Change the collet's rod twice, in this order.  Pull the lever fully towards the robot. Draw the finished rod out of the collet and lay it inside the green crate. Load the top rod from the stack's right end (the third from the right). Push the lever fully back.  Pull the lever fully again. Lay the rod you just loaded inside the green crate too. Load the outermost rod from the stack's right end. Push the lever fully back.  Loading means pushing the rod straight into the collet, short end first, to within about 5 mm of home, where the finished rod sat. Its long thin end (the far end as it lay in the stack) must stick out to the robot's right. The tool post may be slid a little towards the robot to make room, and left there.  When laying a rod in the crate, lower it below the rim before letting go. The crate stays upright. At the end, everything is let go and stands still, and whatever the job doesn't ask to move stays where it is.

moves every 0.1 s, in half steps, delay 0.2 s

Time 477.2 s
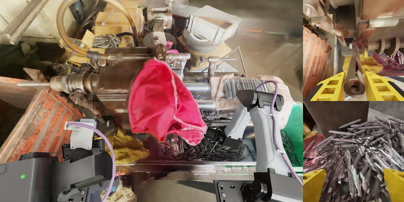C562 R555702313423546544552505585092 L452615279498575566600506496026

R509514511497508488500
R507510509497506490500
R505510509499506492500
R505508509499504492500
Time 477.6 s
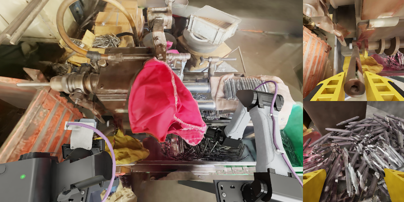C562 R556703314425549545554504584092 L452615279498575566600506496026

R503508508499504492500
R503508508499504492500
R503508508499504492500
R503508508499504492500
R503508508499504494500
R503506508499504494500
R505504507
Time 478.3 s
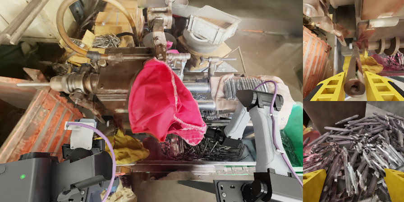C562 R556704314426550545554503584092 L452615279498575566600506496026

R505504507
R505504507
R505504507
R505504507
R505504507
R505502507
R506502505
R506502505
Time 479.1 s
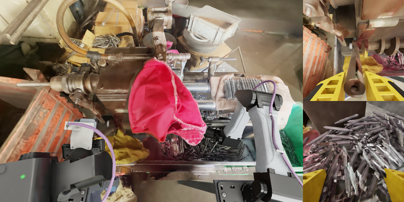C562 R556704314427550546554503584092 L452615279498575566600506496026

R506502505
R504502504
R504502504
R504502504
R506502505
R510510503494506495500
R516516500491508495500
R516516500491508495500
R518518498487510494500
R521522496485512492500
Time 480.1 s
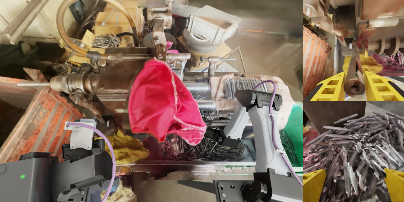C562 R556704314427551546555502584092 L452615279498575566600506496026

R523524496483512492500
R526522499485514492500
R530524499485516492500
R534524500485518492500
R538522500485518492500
R536522500485518492500
R536524500485518492500
R534524500485518490500
R534524500485518490500
R534524500485518490500
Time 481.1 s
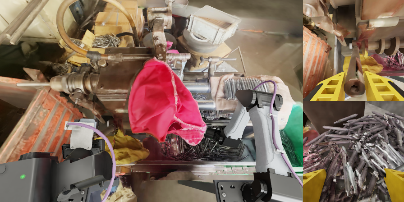C562 R556704314427551546555503584092 L452615279498575566600506496026

R534524500485518490500
R534524500485518492500
R532524500485516490500
R532524500485516490500
R530524499485516490500
R530524499485516490500
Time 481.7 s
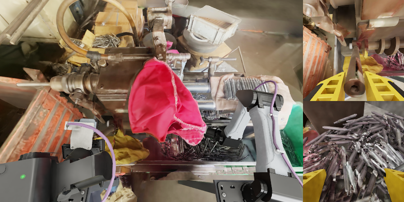C562 R557704314427550547555503583092 L452615279498575566600506496026

R528524499485516490500
R528524499485514490500
R526524499485514490500
R526524499485514490500
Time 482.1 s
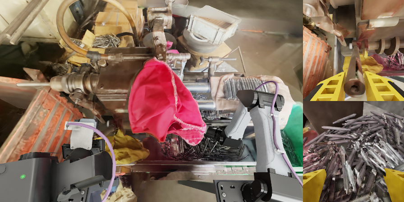C562 R557704314428550547556503583092 L452615279498575566600506496026

R526524499485514490500
R526524499485514490500
R526524499485514490500
R526524499485514490500
R526524499485514490500
R526524499485514490500
R526524499485514490500
R526524499485514490500
R528524499485514490500
R532524500485516490500
R534524502485516490500
R536524502485518490500
R538524502485518490500
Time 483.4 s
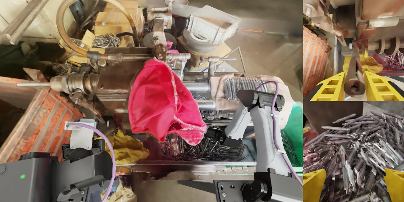C562 R558704314428550547556504583092 L452615279498575566600506496026

R540524502485518488500
R538524502485518488500
R536526502485518488500
R534526502485516488500
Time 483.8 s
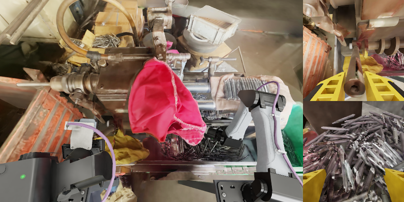C562 R558704314428550548557504582092 L452615279498575566600506496026

R532526502487516489500
R528526501487514487500
R526524501487514487500
R524524501487512489500
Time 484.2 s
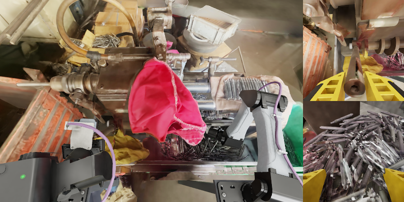C562 R560704314428550549559505581092 L452615279498575566600506496026

R524524501487512489500
R524524501487512489500
R524524501487512489500
R522524500487512489500
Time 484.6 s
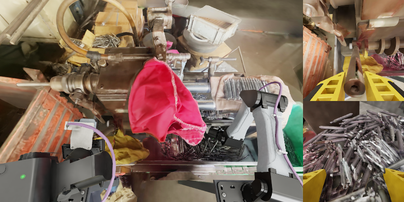C562 R560704314429550549559505581092 L452615279498575566600506496026

R518522500489510489500
R506510499492504495500
R504510498494504497500
R504510498494504497500
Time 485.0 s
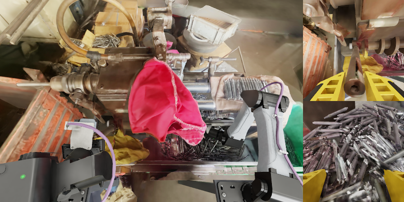C562 R562706315433554550562505578092 L452615279498575566600506496026

R504510496494504497500
R504510496494502497500
R505510494492502497500
R505510494492502497500
R504510496494502497500
R504510496494502497500
R504510496494502497500
R502498498500500502500
R502488498505498509500
R496476496508494517500
R493466493514490522500
R481464492514486522500
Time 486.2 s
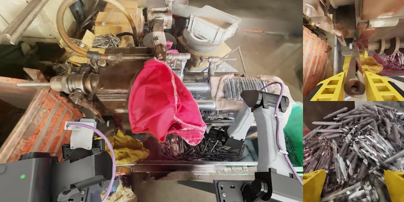C562 R563705315433554551563505578092 L452615279498575566600506496026

R467464490516480520500
R453466489516476518500
R449470488514474516500
R447472488515474514500
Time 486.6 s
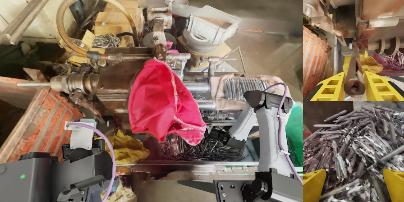C562 R563705315431552551563507577092 L452615279498575566600506496026

R453478491513476510500
R458484493511480505500
R466484496511482505500
R474490499510486501500
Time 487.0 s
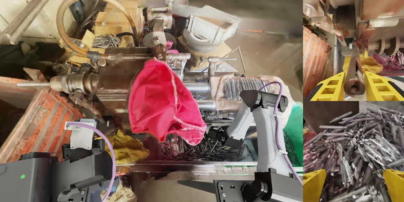C562 R559704314428551547559508581092 L452615279498575566600506496026

R483496504508490497500
R485500504507492495500
R485498504507492495500
R485498504506492497500
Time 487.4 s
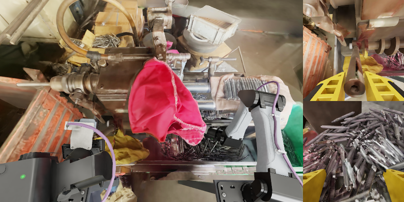C562 R558704314428552547558507581092 L452615279498575566600506496026

R485498504506492497500
R485498504506492499500
R485496504506492499500
R485496504506492499500
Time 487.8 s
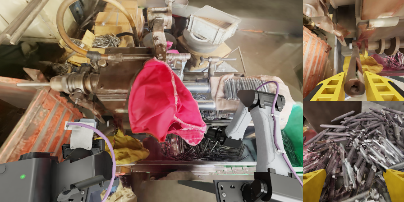C562 R558705314429552547558506581092 L452615279498575566600506496026

R485496504506492499500
R485496504506492499500
R485496504506492501500
R485496504506492501500
R485496504506492501500
R485496504506492501500
R485496504506492501500
R484480498511488511500
R483462490516484522500
R473444485520478534500
R464426480527470545500
R468436480524472539500
R475448485521478528500
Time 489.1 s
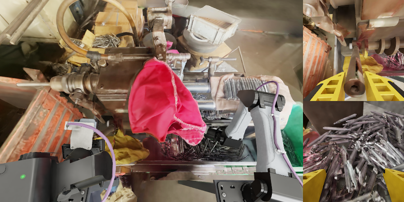C562 R556702313424546546554507584093 L452615279498575566600506496026

R483462490518484520500
R485468492514486518500
R487470492514488516500
R489472493513488513500
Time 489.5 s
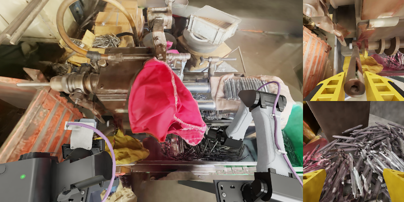C562 R555699312419540544550507586093 L452615279498575566600506496026

R489472495513490513500
R489474495513490513500
R489474495513490513500
R489474495513490513500
R489474495513490513500
R489474495513490513500
R489474495513490513500
R489474495513490513500
R491476495513490513500
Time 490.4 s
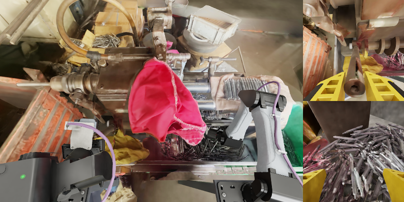C562 R555699312419539543550507586093 L452615279498575566600506496026

R492478495511492509500
R496484498509494507500
R498488500508496505500
R498488500508496505500
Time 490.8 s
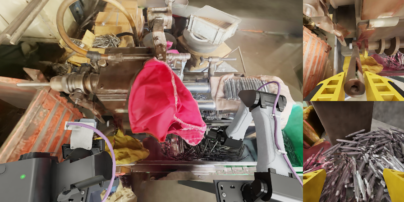C562 R554697311416535542547507588093 L452615279498575566600506496026

R500490500508496505500
R500490500508496503500
R500490500506496503500
R500490500506498503500
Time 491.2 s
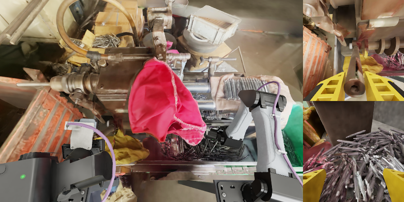C562 R553697311416534542547507588093 L452615279498575566600506496026

R500492500504498504500
R500490500504498504500
R500492500504498504500
R500492500504498504500
R500490500504498504500
R500492500
R488496501502496500500
R476502499500492498500
R481514504497496490500
R487526509494500483500
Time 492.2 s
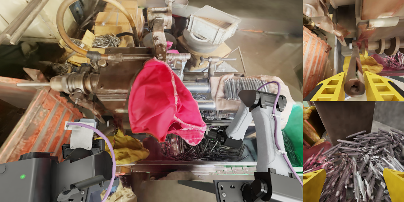C562 R553697311416534541546506589093 L452615279498575566600506496026

R497526510492504483500
R509526513492510483500
R513524513492510485500
R515524514492510485500
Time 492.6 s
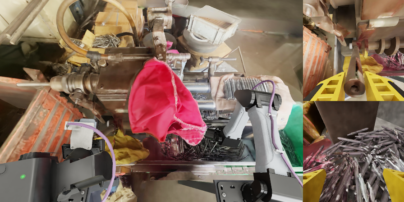C562 R551699311418540540546505589093 L452615279498575566600506496026

R513524513494510485500
R511520511493510487500
R511520511493510487500
R511520511493508487500
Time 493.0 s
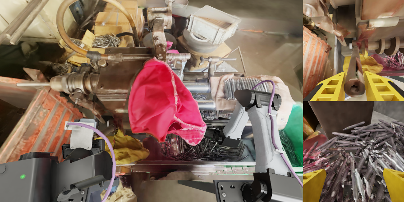C562 R553702312422546543550504587093 L452615279498575566600506496026

R509518507495506489500
R505514507495504493500
R502510504496502496500
R502508504
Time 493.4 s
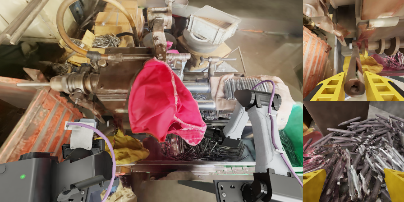C562 R554703313425549544552503585093 L452615279498575566600506496026

R500508502
R500508502
R500508502
R500508500
R500508502
R498506498
R498506498
R498506498
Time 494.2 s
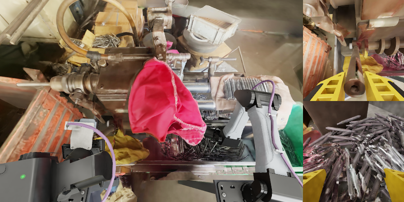C562 R555703313426550545553502585093 L452615279498575566600506496026

R498506500
R498506500
R506512499491506495500
R513518495487510494500
R519524496483512492500
R523526496483514492500
R525526497483514492500
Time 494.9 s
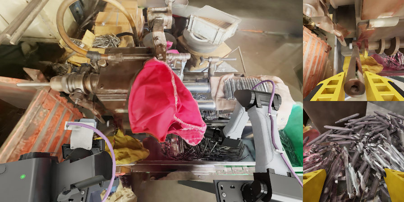C562 R555704314427551545554503584093 L452615279498575566600506496026

R527524497483514492500
R530524497483516492500
R533522496483516492500
R535522496483518492500
R536524498485518492500
R540524502485520490500
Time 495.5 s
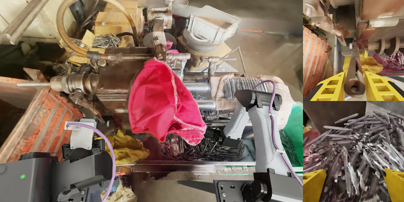C562 R556704314427551546555503584093 L452615279498575566600506496026

R540524502485520490500
R540526500485520490500
R542526503485520490500
R540526502485520490500
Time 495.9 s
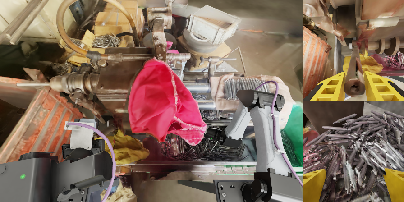C562 R557704314427550547556504583093 L452615279498575566600506496026

R536526502485518488500
R530526499485516488500
R530526499485516488500
R530526501485516488500
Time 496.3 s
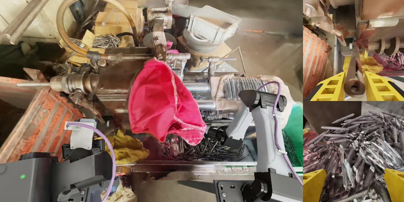C562 R559704314428550548557505582093 L452615279498575566600506496026

R530526501485516488500
R530526501485516488500
R530526501485516488500
R530526501485516488500
R528526501485516488500
R528526501485514488500
R528526501487514489500
R528526499485514488500
R527526497485514488500
R527526497485514488500
R526526499485514488500
R526526499485514488500
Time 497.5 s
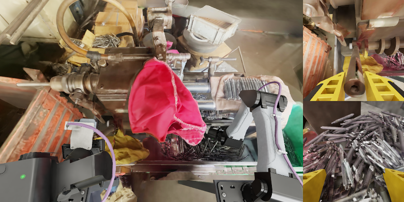C562 R559704314428550548558505581093 L452615279498575566600506496026

R524526499485514488500
R524526499485514488500
R514518498489508491500
R508512497492506495500
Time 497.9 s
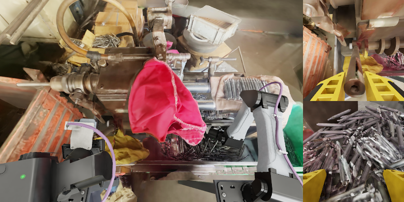C562 R561705314431554549561506579093 L452615279498575566600506496026

R506512497492504495500
R506512499492504495500
R508512499492504495500
R508512497492504495500
R506512497492504495500
R508512497492504495500
R508512499493506493500
R508512499493506493500
R508512499492504495500
R508512501492504495500
R512506501496506498500
R516500500500506500500
R512486501507502507500
R504474502513496513500
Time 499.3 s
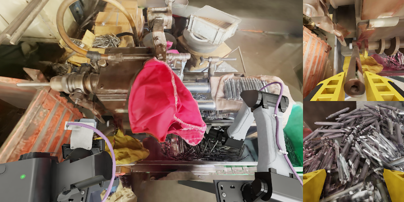C562 R562705314432554550562506578093 L452615279498575566600506496026

R488462497518488520500
R475452493523480525500
R474456495522480521500
R480464498520484516500
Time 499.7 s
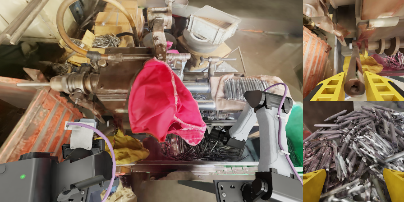C562 R563704314431551551563508578093 L452615279498575566600506496026

R486472498515488512500
R488476501513490508500
R490480501513492508500
R490480501513492508500
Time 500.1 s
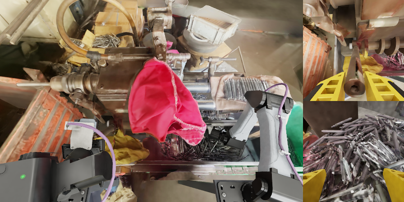C562 R562702314426546550559508580093 L452615279498575566600506496026

R490480501513492506500
R490480501513492506500
R490480501513492506500
R490480501513492506500
R490480501513492506500
R490480501513492506500
R492482501511492505500
R494486501510494503500
R498490504508496501500
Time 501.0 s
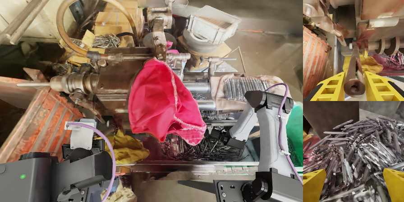C562 R561701313425543550558508581093 L452615279498575566600506496026

R500492504506498499500
R500494504506498499500
R500494504
R500494504
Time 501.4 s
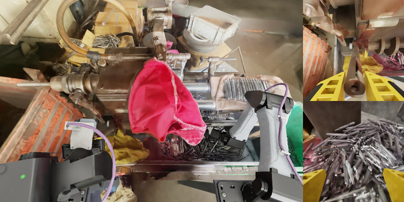C562 R560700313423542549557507582093 L452615279498575566600506496026

R500494504
R500494504
R500494504
R500496504
R502496504
R502496504
R484498502502494498500
R470500501502490498500
R464502500500488496500
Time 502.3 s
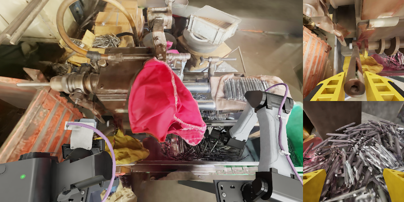C562 R560700313423541549556507583093 L452615279498575566600506496026

R468502500500490496500
R478512502495496493500
R488520503491502489500
R492520501489502489500
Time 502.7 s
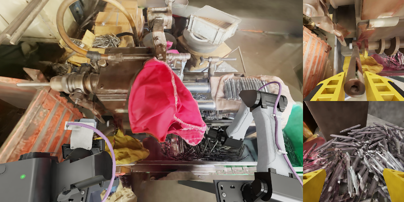C562 R556699313420540545550503586093 L452615279498575566600506496026

R500524504487506487500
R509528505485510486500
R515530506484514484500
R512526503485512488500
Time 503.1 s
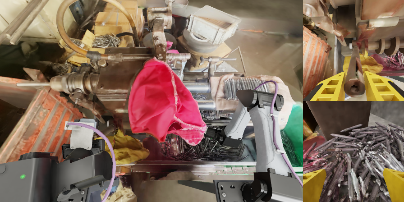C562 R555700314421543544550502587093 L452615279498575566600506496026

R512524503485512488500
R512524503487510489500
R510522501487510489500
R508520501489508491500
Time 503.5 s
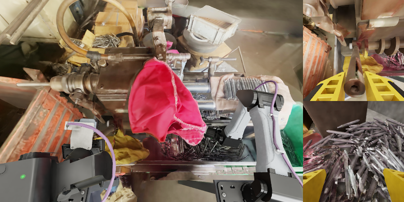C562 R556702314424547546553502585093 L452615279498575566600506496026

R506516501489508493500
R504516498489506495500
R502514498491506495500
R502514498491506495500
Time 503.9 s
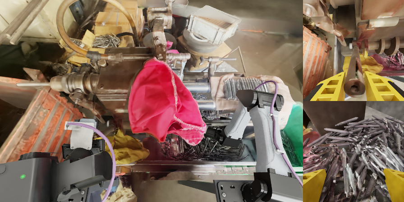C562 R556703314426548546554501584093 L452615279498575566600506496026

R502514498491506495500
R502514498491506495500
R502514498491506495500
R502514498491506495500
R502514498491504495500
R504514498491504493500
R504514498491504493500
R508522497487508490500
R515528494483512488500
R519534492479516486500
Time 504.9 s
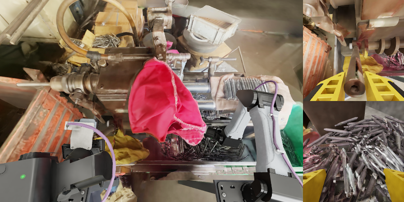C562 R556703314426548546554502584093 L452615279498575566600506496026

R524536487475518485500
R520532482475516487500
R521532478475514489500
R519532474475514491500
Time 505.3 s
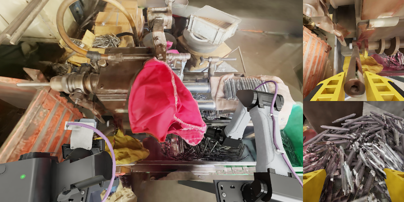C562 R557704315428551547556501583093 L452615279498575566600506496026

R519532470473514491500
R522532468471514491500
R522532464471514493500
R522532462471514493500
R523532458468516494500
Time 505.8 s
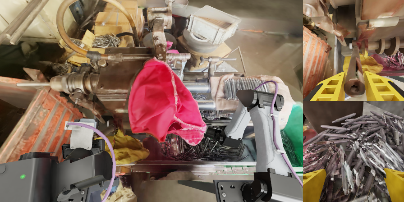C562 R558704315428551547556501583093 L452615279498575566600506496026

R521532458466516494500
R519532456466516496500
R519532452464516496500
R522532450464516496500
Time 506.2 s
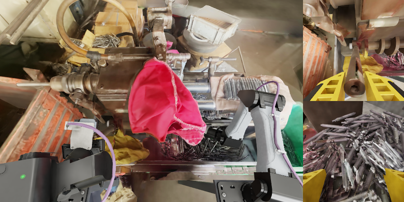C562 R558704314428551547556501583093 L452615279498575566600506496026

R519530454466514496500
R515528457468512496500
R515526457468512496500
R515526457468512498500
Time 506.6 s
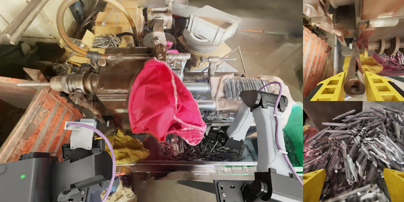C562 R560705311429553547558505581093 L452615279498575566600506496026

R512526461470512497500
R510526463470510497500
R508526465470510497500
R508526465470510497500
